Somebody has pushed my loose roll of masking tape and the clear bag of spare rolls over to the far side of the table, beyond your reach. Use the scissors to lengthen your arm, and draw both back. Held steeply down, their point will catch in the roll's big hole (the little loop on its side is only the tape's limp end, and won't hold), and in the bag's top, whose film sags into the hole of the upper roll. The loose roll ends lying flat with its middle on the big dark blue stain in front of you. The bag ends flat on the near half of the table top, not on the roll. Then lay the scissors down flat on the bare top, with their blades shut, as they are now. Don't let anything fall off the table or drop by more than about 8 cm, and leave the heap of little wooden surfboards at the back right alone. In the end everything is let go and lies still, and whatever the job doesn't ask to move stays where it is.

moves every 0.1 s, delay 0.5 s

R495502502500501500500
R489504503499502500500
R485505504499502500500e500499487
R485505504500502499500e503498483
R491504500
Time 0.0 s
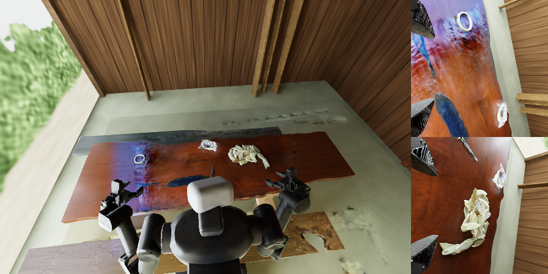C552 R611771379463559572590503544092e583763277 L391769363523558578595504470092e427759256

R489504501499501500500
R488505503
R484505504499502500500e504497487
R486505503e508496485
R485505501499501499500
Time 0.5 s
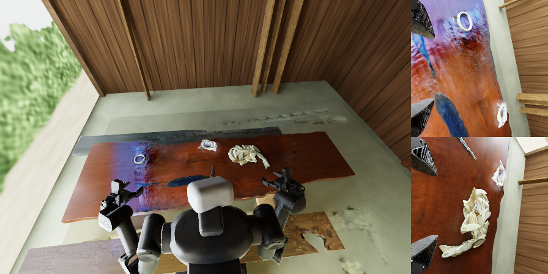C552 R606773381466560573592502540092e582763273 L391769363523558578595504470092e427759256

R486506503499502499500
R485505503499502499500e501498492
R487504502e506497491
R488504501500501499500
R487505503499502500500
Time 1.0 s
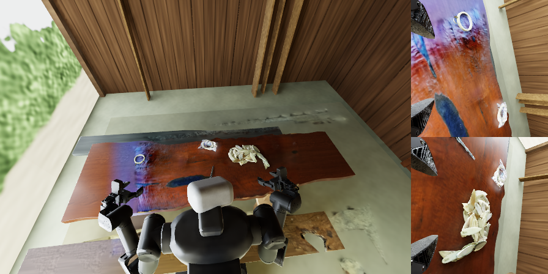C552 R601775382469561573593503537092e583762269 L391769363523558578595504470092e427759256

R484505503499502501500e502499496
R485503505500502500500e504498495
R486505503499502499500
R485505503
R485504504500502500500
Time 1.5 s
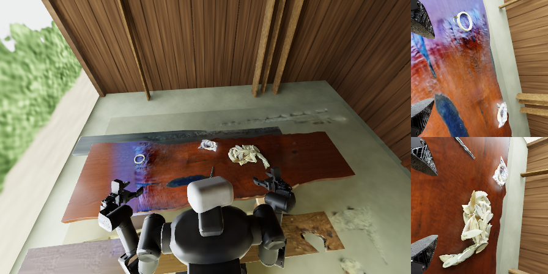C552 R594778383473562574594502533092e582762267 L391769363523558578595504470092e427759256

R488503503
R487503504500501500500e503499499
R488504504499502500500e505499500
R486504503499502499500
R484503504
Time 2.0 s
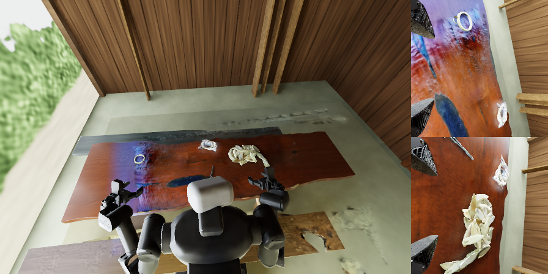C552 R588781385477563574596502529092e581762266 L391769363523558578595504470092e427759256

R483503505500502500500
R486504505
R484503505500502500500e499501503
R489503504e502500502
R488502503499501500500
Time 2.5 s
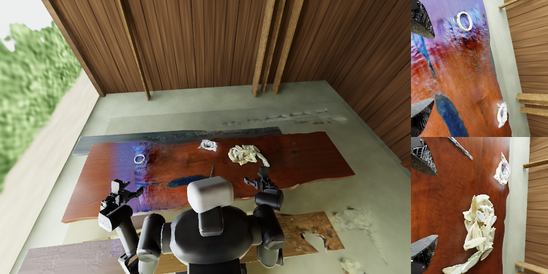C552 R583783386480564574597501525092e579762266 L391769363523558578595504470092e427759256

R488503503
R484502506500502500500
R486504505
R484505505500502501500
R486505504499503500500
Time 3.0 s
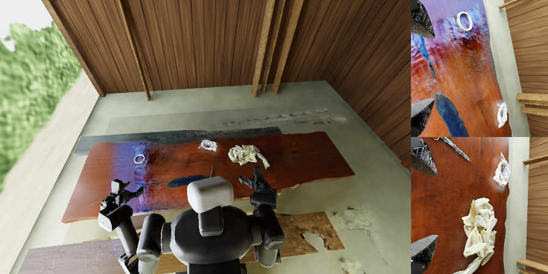C552 R575786388483565574598501521092e576763267 L391769363523558578595504470092e427759256

R484504505e498501504
R487502505500501500500e502500503
R490503503500502500500
R487504503500502500500
R485505504499502500500
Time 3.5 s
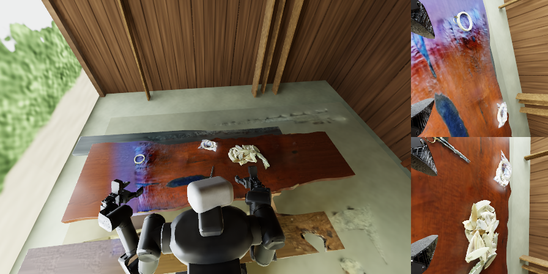C552 R569788389487566574599501517092e571764268 L391769363523558578595504470092e427759256

R486505505499502500500
R485504505500502500500
R485505504500502500500
R485505504499502501500
R488504504
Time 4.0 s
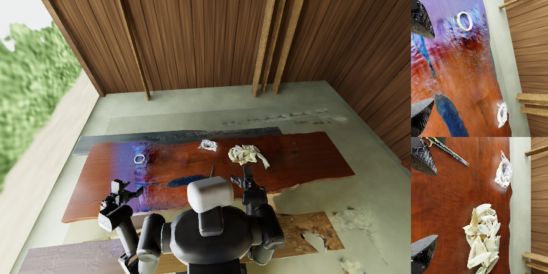C552 R563790391490567574599501513092e568764269 L391769363523558578595504470092e427759256

R489503504500502500500
R487505503499502500500
R485506503499502500500
R487505504
R485506504499502500500
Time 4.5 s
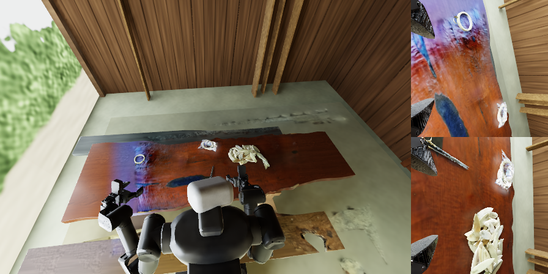C552 R556793392493568573600501509092e567764271 L391769363523558578595504470092e427759256

R486505504
R485504505500502501500
R489504503
R488506502499501500500
R487506503499502500500
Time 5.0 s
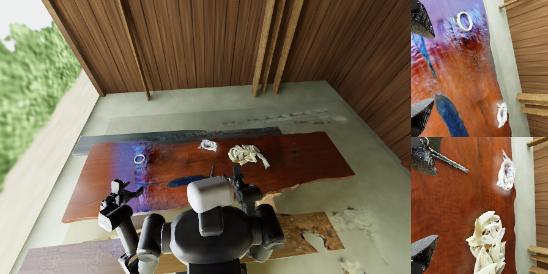C552 R550795393496568573600501505092e567764273 L391769363523558578595504470092e427759256

R485506503499502500500
R486507503499502500500
R485506503
R485506503499502500500
R486507503
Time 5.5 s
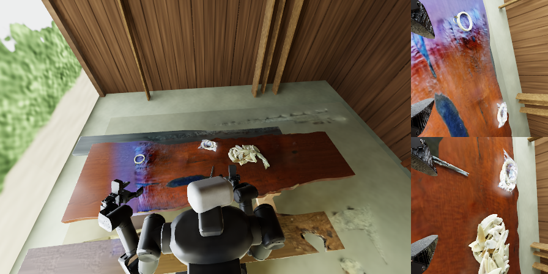C552 R544799395499569572600500501092e566765275 L391769363523558578595504470092e427759256

R488505503500501501500
R489506501499502500500
R488507501e505500508
R486508502499501500500e505500508
R489509501499502500500
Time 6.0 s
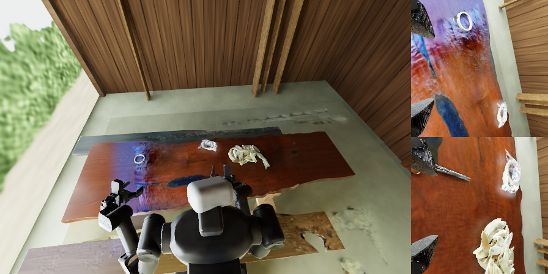C552 R537802396502571571600500496092e565765277 L391769363523558578595504470092e427759256

R486508501
R486508501499502500500e502500508
R487508501e505500510
R491507502499501499500
R491508500
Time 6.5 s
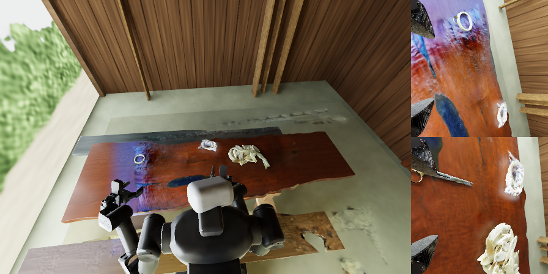C552 R532806396505572570600500493092e566765280 L391769363523558578595504470092e427759256

R489508500499501501500e506500507
R489510498499501501500e509500509
R492510500499501499500
R489511498
R489510499499502500500e503499508
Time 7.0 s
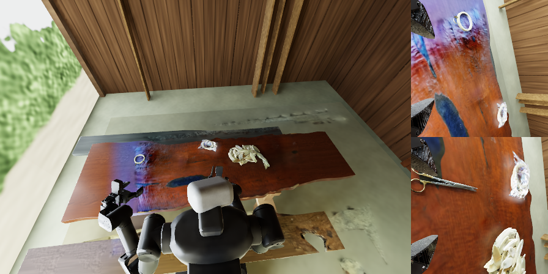C552 R527810396507573568600500490092e565765282 L391769363523558578595504470092e427759256

R489510499e507499510
R492508500
R493508499499500500500
R494508499
R493506500500501500500e508499512
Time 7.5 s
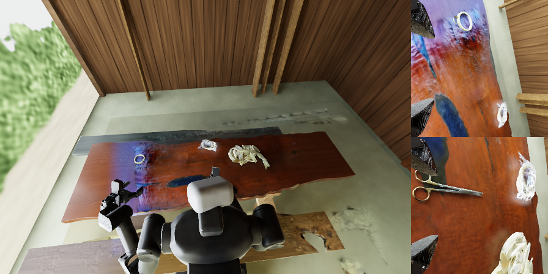C552 R521815395508574567599501487092e565765285 L391769363523558578595504470092e427759256

R492505499e512498514
R495505500500500499500
R495505500
R496505500499501500500e506498511
R495504500e509497514
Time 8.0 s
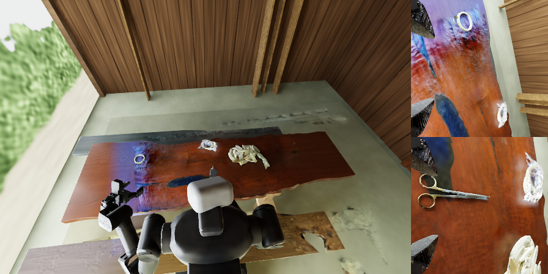C552 R518819394509575565599500486092e566764287 L391769363523558578595504470092e427759256

R497503502
R497503500
R497502500
R496502500500501500500e506497511
R496502500e508497513
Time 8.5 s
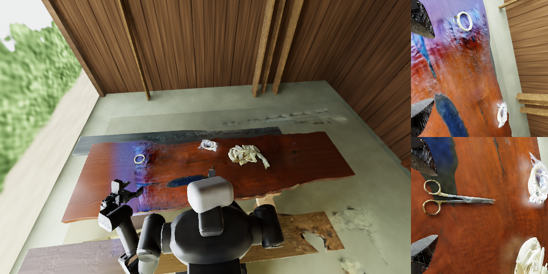C552 R515823393510576564599501483092e569764292 L391769363523558578595504470092e427759256

R498503501
R497503501
R497503500
R496502501500501501500e503498509
R496502500e504497511
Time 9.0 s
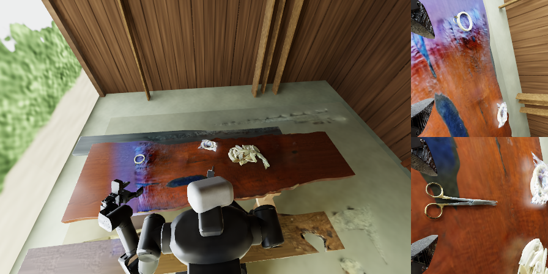C552 R513824392511576564598501482092e570763295 L391769363523558578595504470092e427759256

R498502501
R499501501
hold
hold
hold
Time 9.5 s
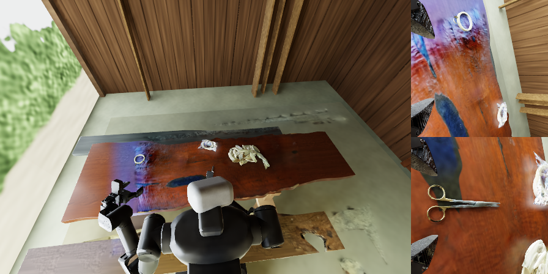C552 R512826392511576564598501482092e571762298 L391769363523558578595504470092e427759256

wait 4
R499502501499500500487
R499503501499501500487
R499502502500501500489
R499502502500501500495
R499502503e502497510
R499502503500501500500e503496511
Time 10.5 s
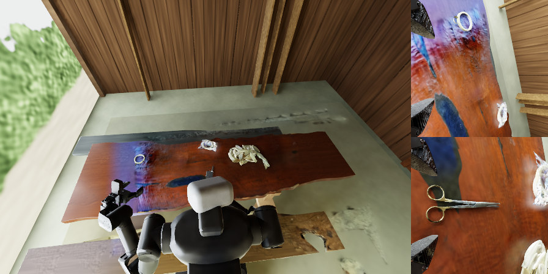C552 R511826393511576564598501482092e572762300 L391769363523558578595504470092e427759256

R502503502
R502504500
R502505500
R501504500
R500504500e504498507
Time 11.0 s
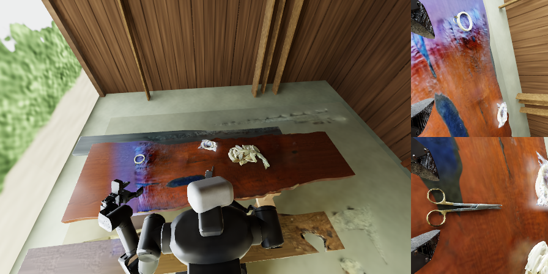C552 R510828393512577563598501480079e571762302 L391769363523558578595504470092e427759256

R499503500e504497508
R503503501
R503503500
R502504500
R501504500
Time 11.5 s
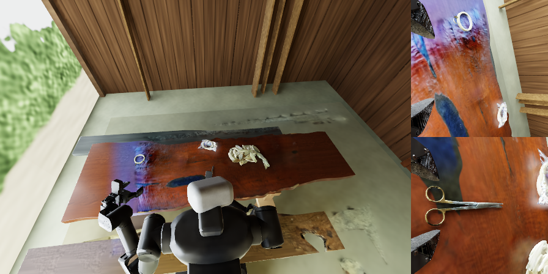C552 R510829393512577563598501480079e571761303 L391769363523558578595504470092e427759256

R501503500
R500503500e503497506
R500503500e503497507
R502505499
R503506498
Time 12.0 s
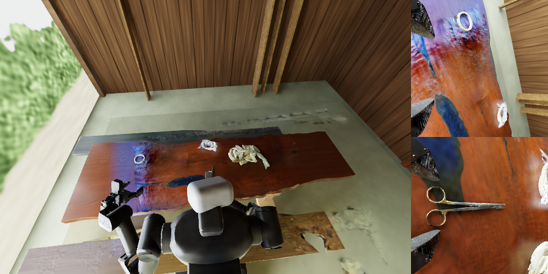C552 R510831394513577563598500480079e572760305 L391769363523558578595504470092e427759256

R500500500
R500500500500500500500
hold
hold
R501501499
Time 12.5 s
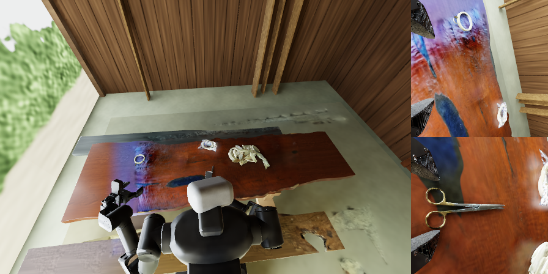C552 R510831394512576563598501480080e572760307 L391769363523558578595504470092e427759256

R501501499
R500499497500500500460
R500496496500500500460
R500498497500500500460
R501501498499500500460
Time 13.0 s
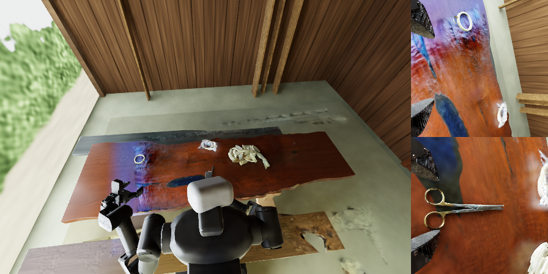C552 R510831394512576563598501480080e572760307 L391769363523558578595504470092e427759256

R501501499500500500460
R501501499500500500460
hold
hold
R501492499
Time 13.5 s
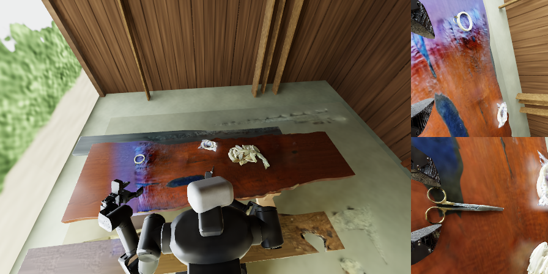C552 R509830394512576564598501480063e573760307 L391769363523558578595504470092e427759256

R501483500
R499471502
R499464504
R498475505
R499489505
R501498502
R500498502
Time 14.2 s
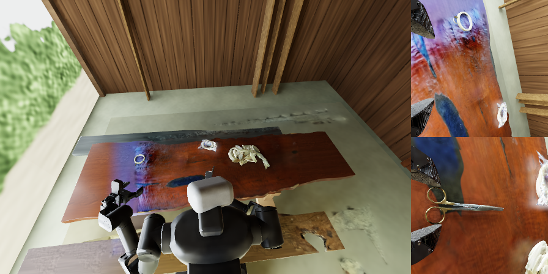C552 R510827392512577563598501480063e574760307 L391769363523558578595504470092e427759256

R500497502
R500497502
R500498502
R500499502
hold
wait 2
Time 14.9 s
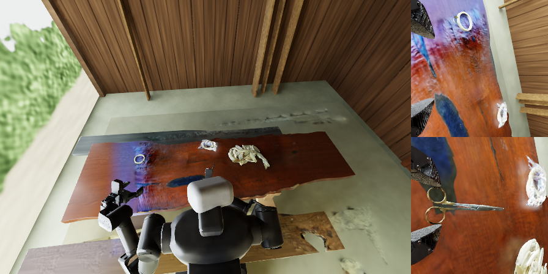C552 R510820393512576563598501480063e575759308 L391769363523558578595504470092e427759256

hold
R498499503501499500490e499499502
R494495512504496499490e498498506
R488491523508492497490e497495513
R481487533512487495490e496492519
R476482541515483493490e495489524
R473479546517480490490e495486528
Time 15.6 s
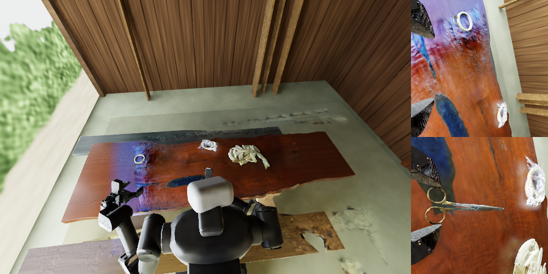C552 R510819394512576564598501480063e575759309 L391769363523558578595504470092e427759256

R471476548518477488490e494483531
R469474549518474485490e495479532
R472474549518473481490e494476534
R477476548518473478490e494473534
R484479547517473474490e495471533
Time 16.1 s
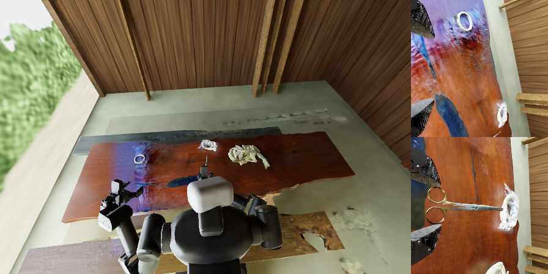C552 R501813409501561579600496501063e574755317 L391769363523558578595504470092e427759256

R494482547514475471490e495469531
R505482548512478469490e496467529
R517481548511481468490e497466526
R528481548510485468490e498467523
R537480547508489469490e497468520
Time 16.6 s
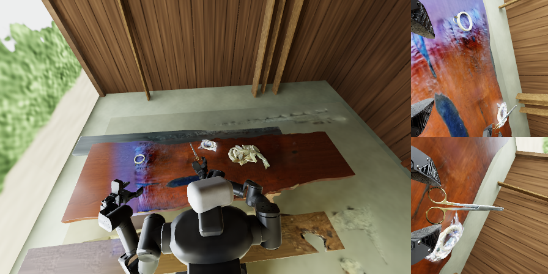C552 R486802430476538589586466537063e571745331 L391769363523558578595504470092e427759256

R542478544506493471490e498471516
R542475540506496475490e498474513
R537476533505498479490e498479510
R529480524503499484490e499484507
R518487514502500491490e500490504
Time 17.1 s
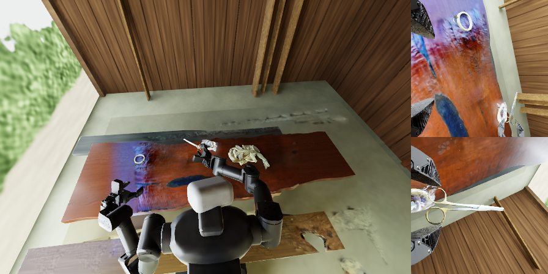C552 R491793456462538584531419550063e568728345 L391769363523558578595504470092e427759256

R507495506501500497490e500496501
hold
hold
hold
hold
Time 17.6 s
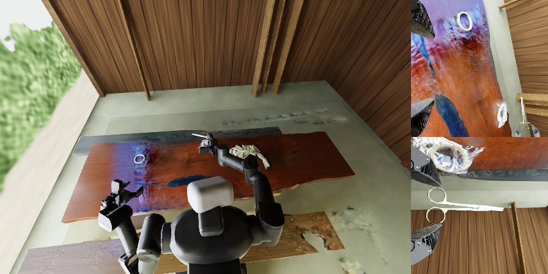C552 R507783473471543586497410544063e567717351 L391769363523558578595504470092e427759256

R500501499505490479490
R500501499511480458490
R500499500514476451490
R500499500513476451490
R502500500513477451490
R502498502514476451490
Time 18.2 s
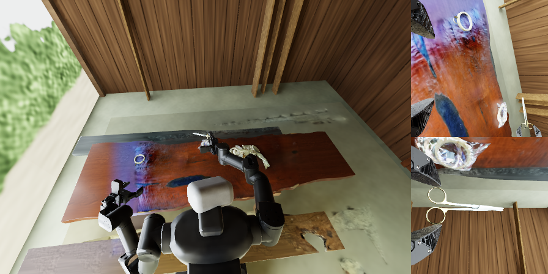C552 R509782474472543586488410541063e567716351 L391769363523558578595504470092e427759256

R503499502514476451490
R504497503514477451490e492490502
R503497502508487472490e498496501
R504497503503497494490
R502498501
